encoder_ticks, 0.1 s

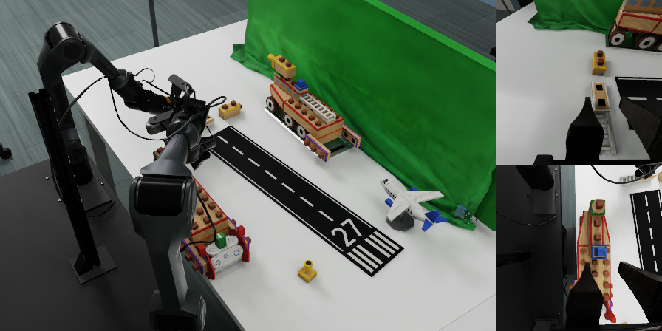R joints 51 88 -73 14 65 -44, 172 -3 178, 0 34 -94, 100 1 0, 52. L joints -5 93 -29 -29 -22 19, 368 309 50, 76 12 -64, 16 -99 1, 53. Camera -192 -832 994, 41 62 -67, 84 -55 0
2634,3044,1215,2211,2784,1547,52,1986,3108,1723,1716,1793,2261,53

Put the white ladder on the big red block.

2634,3044,1215,2211,2784,1547,52,1987,3112,1722,1726,1789,2254,54
